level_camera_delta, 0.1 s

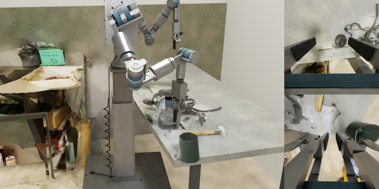R 179 714 1553, -5 100 -2, 45 1 -89, 22. L 253 533 2412, 3 100 -2, 12 -2 -99, 93. Base. Camera 857, 0 34 94, 100 0 0

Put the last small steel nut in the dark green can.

R486536541501494497502 L500500500500500500500 B500500500
